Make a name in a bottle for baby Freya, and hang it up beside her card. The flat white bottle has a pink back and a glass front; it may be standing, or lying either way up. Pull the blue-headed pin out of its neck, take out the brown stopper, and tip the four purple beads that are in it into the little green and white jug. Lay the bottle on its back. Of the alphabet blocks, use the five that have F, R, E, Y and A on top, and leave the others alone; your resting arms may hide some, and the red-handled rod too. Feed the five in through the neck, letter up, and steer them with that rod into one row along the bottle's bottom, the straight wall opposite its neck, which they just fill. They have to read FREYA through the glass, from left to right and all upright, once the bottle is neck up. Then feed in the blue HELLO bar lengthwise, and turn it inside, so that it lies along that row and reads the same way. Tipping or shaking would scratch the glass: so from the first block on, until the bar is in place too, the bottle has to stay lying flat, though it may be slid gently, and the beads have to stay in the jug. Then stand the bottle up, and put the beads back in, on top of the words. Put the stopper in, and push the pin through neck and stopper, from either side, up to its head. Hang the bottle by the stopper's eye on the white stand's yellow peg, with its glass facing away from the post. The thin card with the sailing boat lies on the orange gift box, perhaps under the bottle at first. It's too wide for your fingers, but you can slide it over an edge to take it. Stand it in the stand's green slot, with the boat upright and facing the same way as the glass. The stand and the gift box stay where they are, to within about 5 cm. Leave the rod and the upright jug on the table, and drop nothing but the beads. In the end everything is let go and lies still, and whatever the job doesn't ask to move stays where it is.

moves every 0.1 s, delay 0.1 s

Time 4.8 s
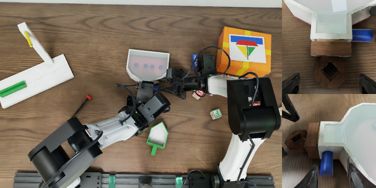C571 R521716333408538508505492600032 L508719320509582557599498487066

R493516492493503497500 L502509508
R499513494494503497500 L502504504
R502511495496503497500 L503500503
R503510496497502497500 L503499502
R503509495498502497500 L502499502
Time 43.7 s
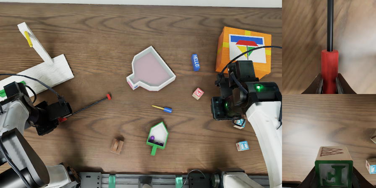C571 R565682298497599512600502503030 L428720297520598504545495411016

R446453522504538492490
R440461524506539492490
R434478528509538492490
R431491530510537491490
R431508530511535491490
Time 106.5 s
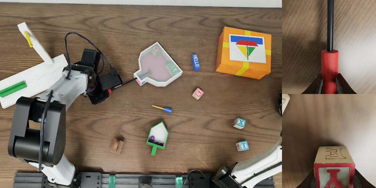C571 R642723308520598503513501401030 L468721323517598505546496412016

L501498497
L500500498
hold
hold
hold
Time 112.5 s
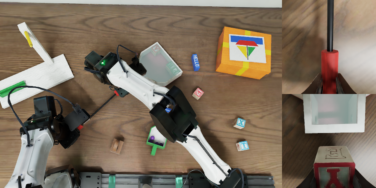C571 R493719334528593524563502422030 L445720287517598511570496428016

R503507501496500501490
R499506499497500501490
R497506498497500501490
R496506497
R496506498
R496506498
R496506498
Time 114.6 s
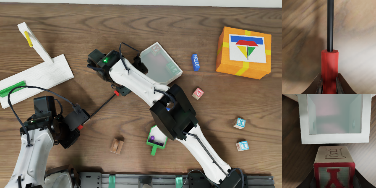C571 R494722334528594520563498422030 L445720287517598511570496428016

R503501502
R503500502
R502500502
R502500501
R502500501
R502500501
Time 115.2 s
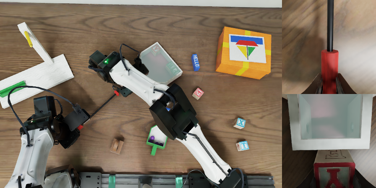C571 R494723334528594520563498422030 L445720287517598511570496428016

R502500500
R502500500
R503500501
R504500502
R507500504 L506498511501498500490
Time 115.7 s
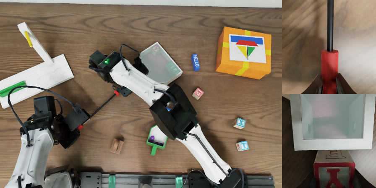C571 R494723334528594521563498423030 L445720287517598511570496428016

R509500506 L513497522501495500490
R512500507 L519498524501496500490
R513500507 L520498521501496501490
R511500504 L515499511500498502490
R509500503 L511499507
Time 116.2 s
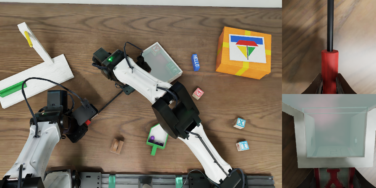C571 R497723337527594521563499423030 L453720292519598508569493428016

R506500501 L504498507502498503490
R505500500 L500498508502498502490
R505500500 L497498508502498502490
R505500500 L497498508502499502490
R504500500 L497497508503499502490
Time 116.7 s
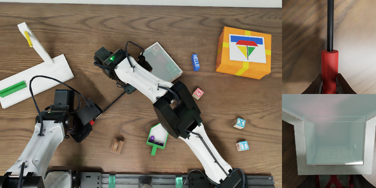C571 R498723337527594521564499423030 L455721291519598507569492428016

R504500501 L497497508503499503490
R503500501 L497497506502500502490
R502500501 L498498504
L499499502
hold
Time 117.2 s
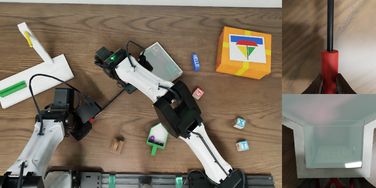C571 R498723337527594521563499423030 L454720293517598510570495429016

hold
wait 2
R501500500500500500535
R500500500500501500535
R500500501501500500527
R500500500500500500500
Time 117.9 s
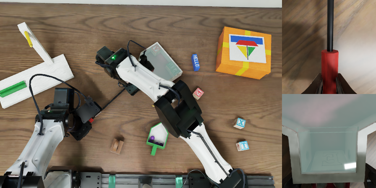C571 R500723337528594520563498422063 L454720293517598510570495429016

R500500500
hold
R497500501
R494500498
R493500497
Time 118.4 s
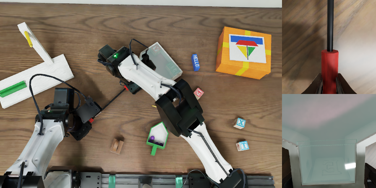C571 R501723338528594520562498421063 L454720293517598510570495428016

R493500497
R491493496501498501500
R490486495502499502500
R490477494501499502509
R489469492500499502509
R478456492500492504500 L504499507501497501490
R469448493499484507500 L509499513501494502490
R487448493494473508487 L515501516500494502490
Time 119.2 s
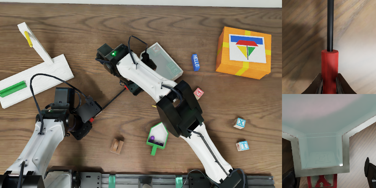C571 R501715335531594517565492424072 L456720296516598511569497428016

R509452493490465508487 L518503515499495501490
R531454490487458507494 L519501514499496501490
R542453493487455509500 L519498514500496501490
R545460493489451510500 L519497516500496500490
R543468490490448511500 L519499516500496500490
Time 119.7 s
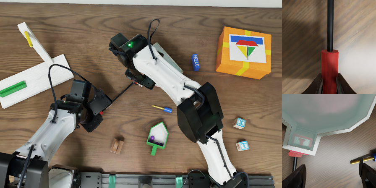C571 R515701331519598511591486461059 L464720302516598511570497428016

R542476488492446511500 L519501515500496501490
R541480488494445511500 L519501514500497501490
R541485489497444512500 L518500515499497501490
R540489489499443512500 L518500516
R540494490502443512500 L517501518
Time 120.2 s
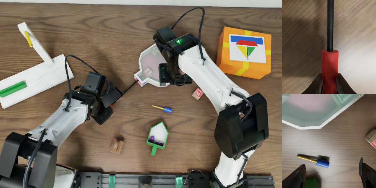C571 R539696327504600507598495520059 L473720309516598511570497428016

R539499490505442512500 L515501518499498500490
R541505491507447510500 L513502518
R542510491509452509500 L513502517498498501490
R536518492508463507500 L514502517
R529524492506473505500 L514502517
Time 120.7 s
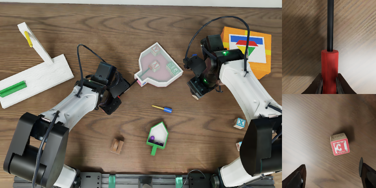C571 R563703323491599510574500567059 L480720318517598511570496428016

R509522495503481505500 L513502516
R494517499502487505500 L514502517
R487508503502491505500 L512501515499499501490
R488505501500495505500 L509501513
R489503500500496505500 L504501506
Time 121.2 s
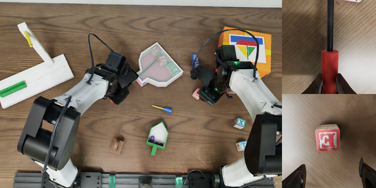C571 R567710322489599510565499576059 L486720326517598511569496428016

R488501501500497505500 L501501501
R488501501500497505500 L500501498
R489501501501498505500 L500501498
R491500501501498504500 L500501498
R494500500500499503500 L500501498
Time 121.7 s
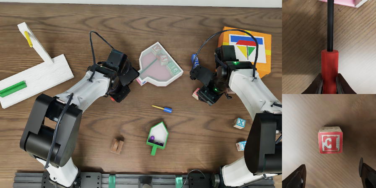C571 R566711322486598510564501577059 L486720326517598510569496428016

R496500500 L500502498
R497500500 L499502498
L499502499
hold
hold
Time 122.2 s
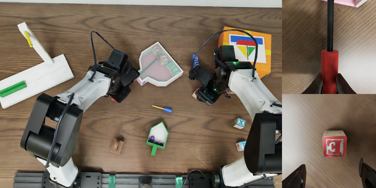C571 R565711322484598510563502578059 L486720326516598510570495429016

hold
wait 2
R500502502501500500500 L496498496501502498490
R500505504502500501500 L492496493502504496490
R499513504 L488497490502507496490
R499520502 L486495489502509496490
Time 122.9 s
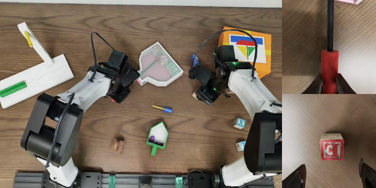C571 R565712324484598513563500578059 L485721324516598509569495427016

R499525499499501502500 L490494496502511496490
R499526498 L493495500501514497490
R499519496 L495496501501515497490
R500513497 L495495503501516497490
R500506498 L497495506501516496490
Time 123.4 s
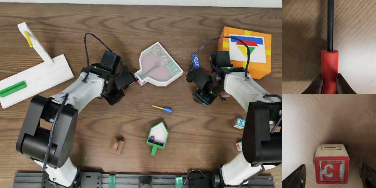C571 R564721323483598512563501578059 L481721324517598506558495419016

R500503499 L497497506501515496490
R500501499 L502499505500513496490
R500501499 L507499505500512497490
L509499506500508496490
L510499506500505496490
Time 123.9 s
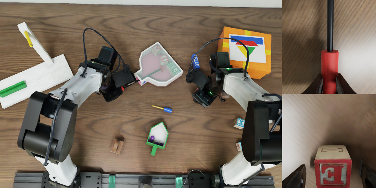C571 R564721323482598512563502578059 L481720327519598504546495411016

R501500500499501501460 L508499505499503496490
R501500500500501501460 L507499505499502497490
R500500501500500500462 L508499505499502497490
R500500500500500500471 L507499505499502497490
R500500501500500500471 L504499503500502498490
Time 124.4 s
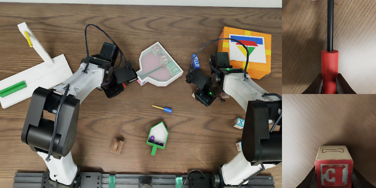C571 R564722323482598512563502578030 L482720330519598505546495411016

R501500500500500500471 L500500502501502500490
hold
hold
hold
hold
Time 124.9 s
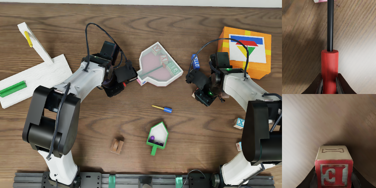C571 R564722323482598512563502578030 L482720330519598505545496411016

L497500501
L495500504
L495500505
L496500506500499500490
L495500506500497499490
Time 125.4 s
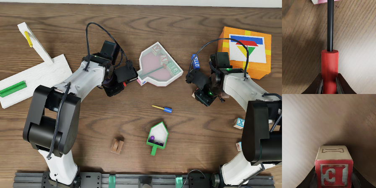C571 R564722323482598512563502578030 L482720331519598505543496410016

L495500506500496499490
L495500505499496499490
L495500505499496500490
L500500505500496499490
L503500503500496499490
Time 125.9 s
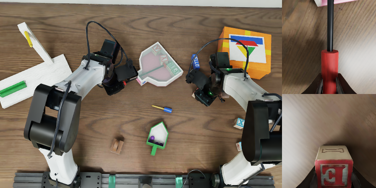C571 R564722323482598512563502578030 L482720332519598505543496410016

L504500502499497500490
L505500502499497500490
L504500502
L503500501
hold
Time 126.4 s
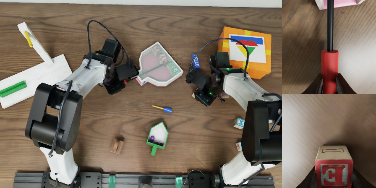C571 R564722323482598512563502578030 L483720333518598505545496411016

hold
hold
hold
hold
hold
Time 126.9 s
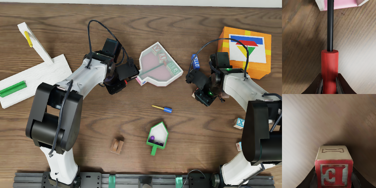C571 R564722323482598512563502578030 L484720333518598505546496411016

hold
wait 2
L502500503502499500490
L504500505503497500490
L505500505502496500490
L505500504501496500490
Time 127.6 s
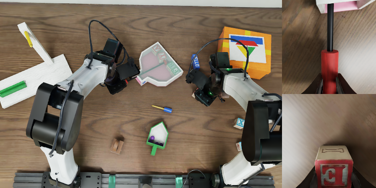C571 R564722323482598512563502578030 L485720333518598506548496412016

L505500503501495499490
L506499503502495499490
L504498499502494500490
L501497494501494500490
L499497493501494500490
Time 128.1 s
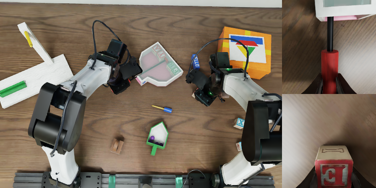C571 R564722323482598512563502578030 L487720333518598507553496415016

L498497492501495500490
L499497495501497500490
L500497498501498500490
L499496499
L499496499
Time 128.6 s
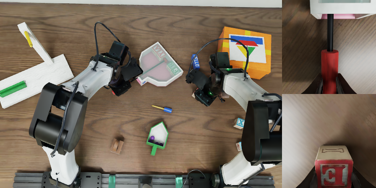C571 R564722323482598512563502578030 L488721332517598506556495417016

L498496499
L498496499
L498496499
L498496500
L498496499
L498496499
L499496499
L500497500
hold
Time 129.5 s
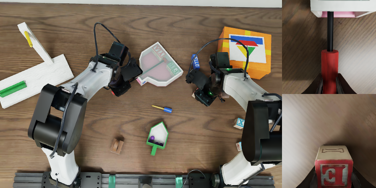C571 R564722323482598512563502578030 L487720332517598507556496418016

hold
hold
L503499498499503498490
L505499497499506497490
L505499496499506497490
L505499496499506497490
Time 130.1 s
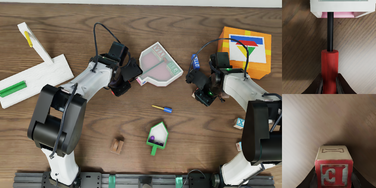C571 R564722323482598512563502578030 L487720332518598507555496417016

L502499497499503498490
L500500498499501500490
L500501498
L500501498
L500501498
L500501498
L500501498
L500501498
L492500495500501500490
L484498491502502499490
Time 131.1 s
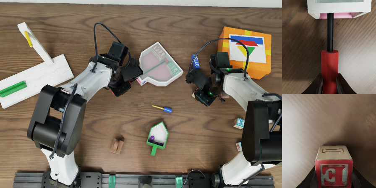C571 R564722323482598512563502578030 L487720331518598507554496416016

L481498488
L480497492
L481498491501500499490
L481500487
L480500484500499499490
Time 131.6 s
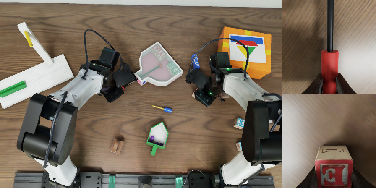C571 R564722323482598512563502578030 L479720325517598507553497415016

L479500483500498498490
L482501485500498498490
L486501487499498498490
L492501493
L497501497
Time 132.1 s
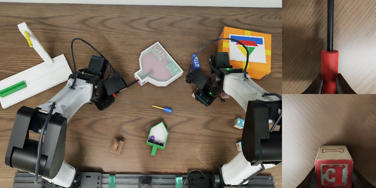C571 R564722323482598512563502578030 L472720318516598507556497417016

hold
hold
hold
hold
hold
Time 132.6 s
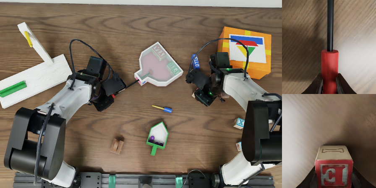C571 R564722323482598512563502578030 L472720318517598506556496417016

hold
hold
hold
hold
hold
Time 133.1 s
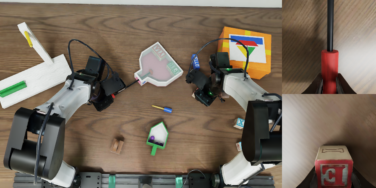C571 R564722323482598512563502578030 L472720318518598506556495417016

R502484502500503498490 L491501492500501500490
R503469503501507496490 L482501483499503501490
R500450506501517495490 L476500479499503501490
R496434513504527494490 L477499480499504500490
R478431517504536493490 L477500479499504500490
R463437517501542492490 L477500478499504500490
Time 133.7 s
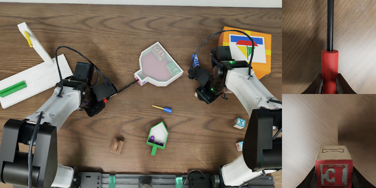C571 R562707321488599507576505564030 L463720312518598507555496417016

R451448516502548491490 L477500477499504500490
R448456517504552490490 L477500477499505500490
R447470514505554490490 L474501473499505500490
R448477514507555489490 L471501470498505500490
R447485514511556490490 L469501468499503500490
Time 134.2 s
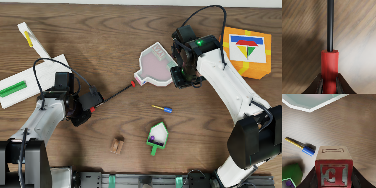C571 R537691325502600507598496518030 L451720302518598507555496417016

R447491515514556490490 L468500470499501499490
R447499513517555491490 L474500477500500499490
R447505514520554492490 L481501486500499499490
R445514512521549493490 L492501492
R444521512522544495490 L498502494
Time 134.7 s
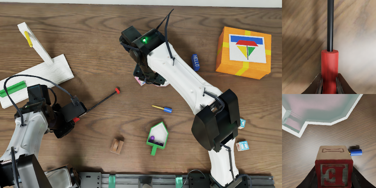C571 R511693328519597513590488459030 L439720295517598509559497419016

R452525510521537496490 L502501495
R461525509519532497490 L503501495
R470522509517525499490 L503501496
R473520511516520501490 L503501496
R480518511513514501490 L502501497
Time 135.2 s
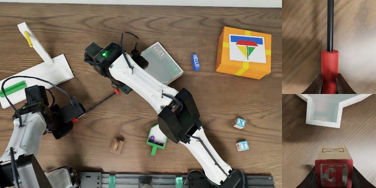C571 R493707330528594519570493429030 L439720295518598509558497418016

R483517511511510501490 L502501498
R498515511508507499490 L501501499
R508513513506505498490
R515513511504504496490
R518514509503503495490
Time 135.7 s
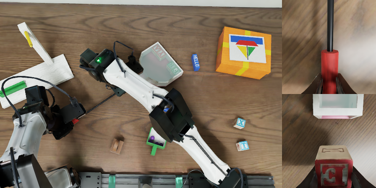C571 R490716332528594521565498424030 L440720294519598508558496418016

R516508509503503495490
R513504507503502496490
R508499507504501497490
R507498505504501496490
R506496506505500497490
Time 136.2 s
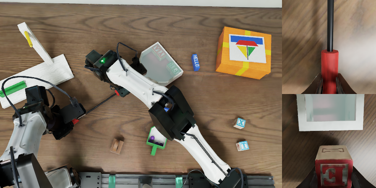C571 R493720333530594519563496422030 L440720294519598508558495418016

R505495507505500497490
R505495506504500497490
R505492506505500497490
R503493506505501498490
R502494505503501499490
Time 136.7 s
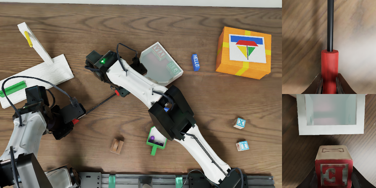C571 R494720334532592522563497422030 L440720294519598508558495418016

R501495503
R499495502
R499496502
R498496501
R498496501
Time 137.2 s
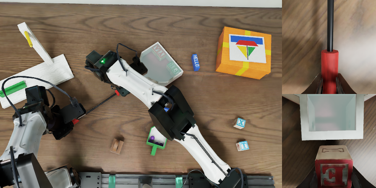C571 R495720334533592523562497422030 L440720294519598508558495418016

R498496501
R499497500
hold
hold
hold
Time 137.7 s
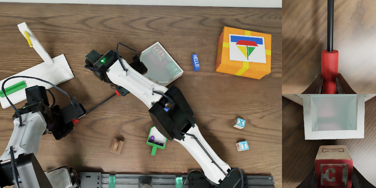C571 R494719334532592523562498422030 L440720294519598508558495418016

hold
R500502502501499501490
R501505503501498501490
R505509502
R509512500
R508509498
R506505498499498499490
R504503497499498499490
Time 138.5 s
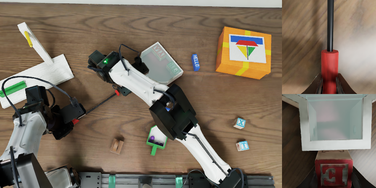C571 R496722336531592524562500422030 L440720294519598508558495418016

R503503498
R503503498
R502503498
R502503498
R502503498
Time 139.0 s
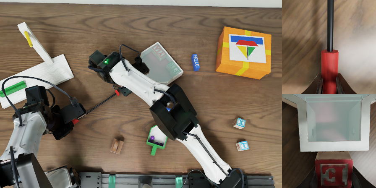C571 R496722335531592524563499422030 L440720294519598508558495418016

R502503499
R503503500499499499490
R505503503 L506499511501498501490
R508503504 L512499522502496502490
R510503506 L518499523501497501490
